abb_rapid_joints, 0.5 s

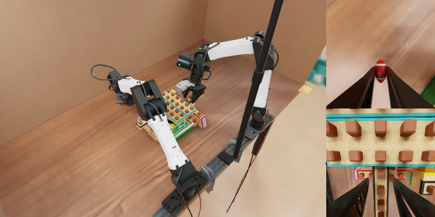R joints 24 99 75 -60 -14 -65, 292 -77 132, 0 26 -96, 100 -2 0, 51. L joints -10 142 116 -42 20 33, 546 101 46, 30 -40 -87, -73 -69 7, 25. Camera -251 601 912, 52 -48 -70, -68 -73 0
T_ROB_R: MoveAbsJ [23.9,99.3,75.3,-59.8,-13.8,-64.8], vmax, fine, tool0;
T_ROB_R: g_MoveTo 51.1;
T_ROB_L: MoveAbsJ [-10.3,142.0,116.2,-42.1,19.6,32.7], vmax, fine, tool0;
T_ROB_L: g_MoveTo 25.2;

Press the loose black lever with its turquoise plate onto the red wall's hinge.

T_ROB_R: MoveAbsJ [17.5,93.1,81.3,-70.5,-12.5,-54.1], vmax, fine, tool0;
T_ROB_R: g_MoveTo 51.7;
T_ROB_L: MoveAbsJ [-26.7,118.0,104.0,-51.5,-0.8,-1.0], vmax, fine, tool0;
T_ROB_L: g_MoveTo 20.8;
